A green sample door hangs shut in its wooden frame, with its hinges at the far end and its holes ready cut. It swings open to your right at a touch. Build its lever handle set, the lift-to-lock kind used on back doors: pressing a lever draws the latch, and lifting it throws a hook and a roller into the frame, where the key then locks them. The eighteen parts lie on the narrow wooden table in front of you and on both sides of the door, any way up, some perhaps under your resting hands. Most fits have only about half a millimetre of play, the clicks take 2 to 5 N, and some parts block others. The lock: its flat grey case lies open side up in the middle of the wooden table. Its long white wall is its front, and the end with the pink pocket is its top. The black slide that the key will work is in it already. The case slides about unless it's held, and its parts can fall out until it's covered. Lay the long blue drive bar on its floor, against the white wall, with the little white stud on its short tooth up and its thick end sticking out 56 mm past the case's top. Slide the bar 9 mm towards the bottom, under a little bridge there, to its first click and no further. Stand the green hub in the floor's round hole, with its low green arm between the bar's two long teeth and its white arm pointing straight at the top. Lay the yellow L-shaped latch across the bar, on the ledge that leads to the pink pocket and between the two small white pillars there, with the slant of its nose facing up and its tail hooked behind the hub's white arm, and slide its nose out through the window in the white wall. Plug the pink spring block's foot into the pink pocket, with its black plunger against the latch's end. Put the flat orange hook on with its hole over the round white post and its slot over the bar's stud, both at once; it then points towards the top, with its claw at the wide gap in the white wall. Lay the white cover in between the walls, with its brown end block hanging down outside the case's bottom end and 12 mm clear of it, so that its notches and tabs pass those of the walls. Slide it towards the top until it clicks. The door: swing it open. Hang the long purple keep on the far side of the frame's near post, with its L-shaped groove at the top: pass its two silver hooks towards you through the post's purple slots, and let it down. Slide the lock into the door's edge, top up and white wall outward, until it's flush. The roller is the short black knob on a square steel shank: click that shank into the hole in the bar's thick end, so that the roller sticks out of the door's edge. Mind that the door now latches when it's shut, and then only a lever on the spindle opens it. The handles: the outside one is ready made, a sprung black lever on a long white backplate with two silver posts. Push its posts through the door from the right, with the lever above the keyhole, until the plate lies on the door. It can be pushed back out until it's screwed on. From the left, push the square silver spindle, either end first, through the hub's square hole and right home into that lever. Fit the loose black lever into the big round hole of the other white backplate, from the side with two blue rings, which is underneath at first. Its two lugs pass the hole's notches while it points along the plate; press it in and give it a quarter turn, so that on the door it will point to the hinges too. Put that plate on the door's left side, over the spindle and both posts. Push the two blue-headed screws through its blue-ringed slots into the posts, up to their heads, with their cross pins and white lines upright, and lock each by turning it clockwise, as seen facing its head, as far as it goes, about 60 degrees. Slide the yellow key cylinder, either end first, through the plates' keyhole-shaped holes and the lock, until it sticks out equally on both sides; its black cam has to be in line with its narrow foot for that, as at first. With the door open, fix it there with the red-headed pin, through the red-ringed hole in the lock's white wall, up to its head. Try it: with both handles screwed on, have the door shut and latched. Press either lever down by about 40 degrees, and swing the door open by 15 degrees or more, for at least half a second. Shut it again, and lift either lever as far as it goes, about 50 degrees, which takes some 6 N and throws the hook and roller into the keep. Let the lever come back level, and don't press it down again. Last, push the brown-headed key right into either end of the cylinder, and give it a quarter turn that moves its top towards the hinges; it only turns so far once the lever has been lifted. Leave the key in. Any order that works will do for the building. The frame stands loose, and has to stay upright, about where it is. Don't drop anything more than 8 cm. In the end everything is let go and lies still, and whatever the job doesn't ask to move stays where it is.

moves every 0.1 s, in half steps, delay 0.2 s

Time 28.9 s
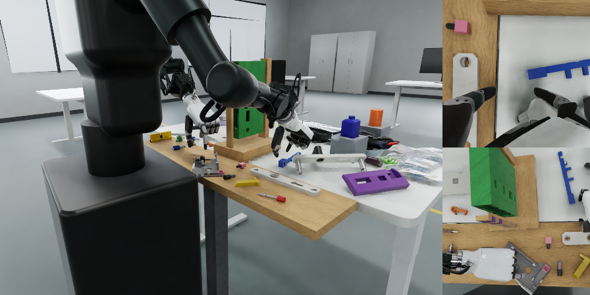C517 R549572464481594527570494571048e508512374 L482568470494597475562484423089e434479539

R512514543491484498500 L504502475490466510500
R508496522 L508500481490466510500
R501496506 L513500493489466507500
R500500500 L513502500488468509500
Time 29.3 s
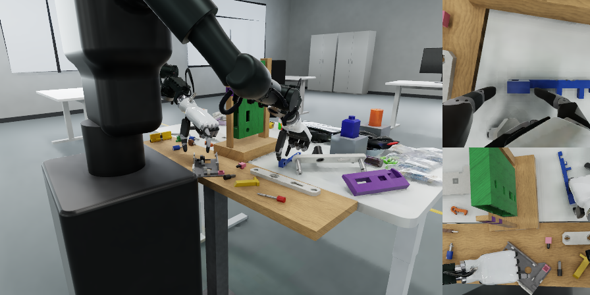C517 R552577472479597515559500581048e515510387 L482568465494594467581485443089e432485539

L515504510490466510500
L516506515491466511500
L513510523491466511500
L512512527491466511500
